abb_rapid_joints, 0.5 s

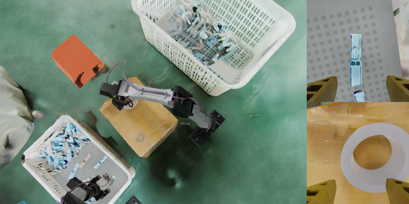R joints 30 126 112 -68 5 29, 404 -93 378, 15 -1 -99, 1 -100 1, 56. L joints 11 115 32 -17 18 109, 188 298 179, -10 -33 -94, -99 12 6, 56. Camera 82 20 1506, 18 -18 -97, -71 -70 0
T_ROB_R: MoveAbsJ [30.1,126.2,112.2,-68.5,4.9,29.2], vmax, fine, tool0;
T_ROB_R: g_MoveTo 56.0;
T_ROB_L: MoveAbsJ [11.4,114.7,32.2,-17.4,17.7,109.4], vmax, fine, tool0;
T_ROB_L: g_MoveTo 55.7;

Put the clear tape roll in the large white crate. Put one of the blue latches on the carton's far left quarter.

T_ROB_R: MoveAbsJ [31.5,132.4,117.4,-67.5,5.3,31.4], vmax, fine, tool0;
T_ROB_R: g_MoveTo 55.6;
T_ROB_L: MoveAbsJ [8.9,126.4,31.8,-2.3,18.5,108.6], vmax, fine, tool0;
T_ROB_L: g_MoveTo 54.3;
